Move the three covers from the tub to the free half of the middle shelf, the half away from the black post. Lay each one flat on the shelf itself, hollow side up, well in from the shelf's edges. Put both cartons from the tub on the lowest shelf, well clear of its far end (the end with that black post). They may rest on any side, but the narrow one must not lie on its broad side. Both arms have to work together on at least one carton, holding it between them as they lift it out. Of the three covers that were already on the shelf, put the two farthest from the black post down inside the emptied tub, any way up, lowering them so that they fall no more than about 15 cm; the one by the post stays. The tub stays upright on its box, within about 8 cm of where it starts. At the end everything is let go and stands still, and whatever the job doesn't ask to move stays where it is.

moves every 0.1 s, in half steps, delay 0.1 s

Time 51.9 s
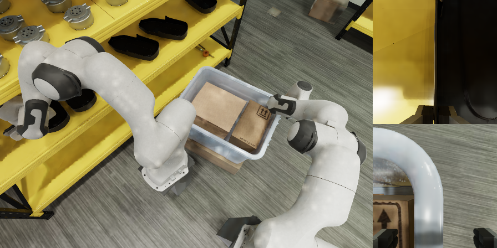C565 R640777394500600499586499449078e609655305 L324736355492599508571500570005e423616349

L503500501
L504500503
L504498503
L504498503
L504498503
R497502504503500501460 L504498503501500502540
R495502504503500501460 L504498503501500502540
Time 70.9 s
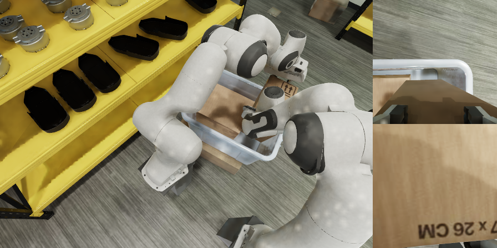C565 R588734358515599496584485448056e576597286 L625731424515598489584482448055e535621371

R404480583 L396502529489500501500
R406492586 L400504532491502500500
R409500589 L403502533493502499500
R410506591 L405498534492502497500
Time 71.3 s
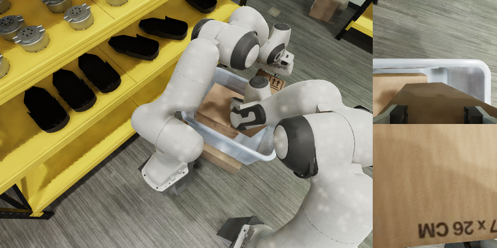C565 R576731367515599497585485449056e572598287 L612732433514598488584482449055e529619374

R411508593 L406496536492502497500
R412506590 L410494534493502499500
R416506588 L413494530495502498500
R425504580 L422496522495502498500
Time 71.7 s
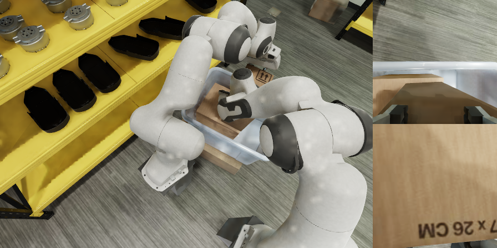C565 R563733377516599496585485449056e567604292 L599733443514598487584481449055e523618378

R435504573 L430498515493502499500
R449508560 L444506504493502499500
R460514552 L457514498493502499500
R475520541 L474524488494502501500
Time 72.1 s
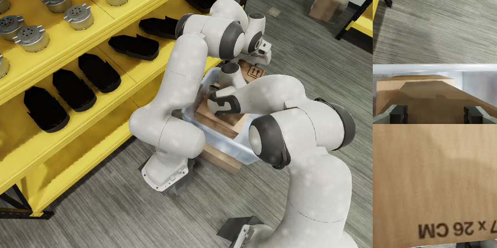C565 R554735383516599496585484449056e564610296 L590733450515598488584481449055e519618380

R486524531 L484534481494502501500
R491524522 L492542479493502499500
R492522519 L499548483493502499500
R486510509 L505540497493502499500
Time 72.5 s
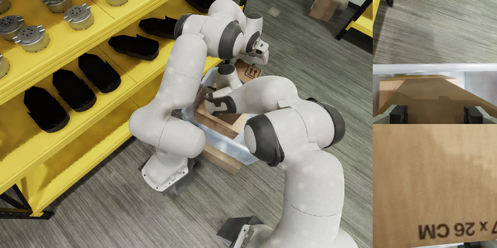C565 R552739384516599495584484449056e563613298 L589735450514598487584481449055e519619381

R480506496 L514530511
R479486492 L517506512
R478464486 L517482512
R479436483 L517450512
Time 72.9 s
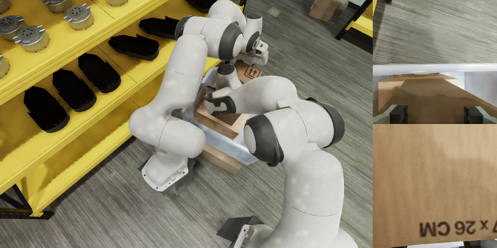C565 R552738385515599497585485449056e563612297 L589736451513598485584481449055e519620381

R482408480 L516424515
R485394474 L515408513
R487392464 L511400510
R495424456494492507500 L494428492499482498500
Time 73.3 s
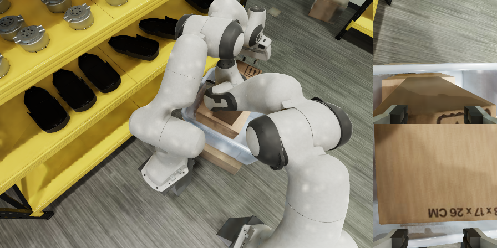C565 R551726388516599499584486448056e563607294 L591725452513598484583481448055e519617379

R500454453493484512500 L479458474496464500500
R508480452492472521500 L455488451492442506500
R516494455493464528500 L433504434489428510500
R523496460497456532500 L416506420491414513500
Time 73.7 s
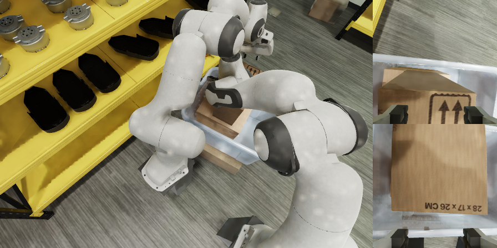C565 R553720386510599499591490459056e567603291 L587721448513597482593481468055e517610375

R529492462504452536500 L407500411492404515500
R527490463510450535500 L401494403495398518500
R524486462516450534500 L398488402498394519500
R521490461523452529500 L398488402501394517500
